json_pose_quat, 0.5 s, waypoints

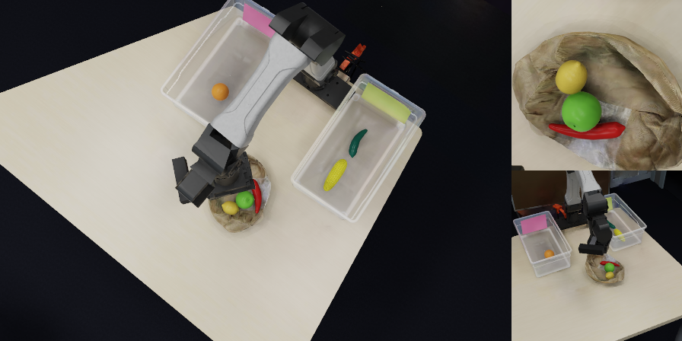R 313 35 124, 5 13 -99, -62 -78 -13, 31. Camera 421 134 1092, -13 -10 -99, -61 79 0
{"arm": {"position": [0.313, 0.035, 0.124], "rotation": [0.069, -0.943, 0.327, -0.001], "gripper": 0.031}}

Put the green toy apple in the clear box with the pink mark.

{"arm": {"position": [0.339, 0.038, 0.108], "rotation": [0.094, -0.927, 0.362, -0.005], "gripper": 0.032}}
